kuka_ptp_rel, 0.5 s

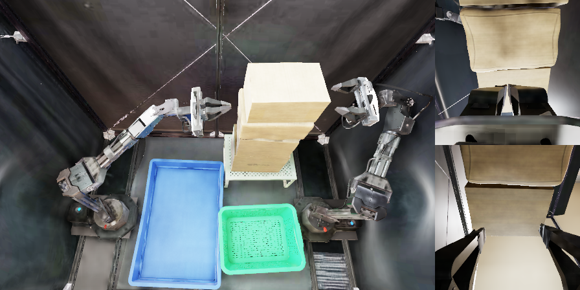R joints -112 -10 -13 105 109 112, 257 -350 592, -3 100 9, -100 -2 -6, 64. L joints 40 3 -23 -74 37 -112, 235 -27 572, 6 -99 11, 100 6 4, 0. Camera -166 8 1139, 44 -1 -90, 1 -100 2

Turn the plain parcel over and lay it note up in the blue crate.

R: PTP_REL {A1 2.01, A2 0.41, A3 -0.73, A4 -0.67, A5 -1.84, A6 2.60}
L: PTP_REL {A1 -0.52, A2 1.62, A3 -1.81, A4 -0.23, A5 -0.86, A6 -1.50}
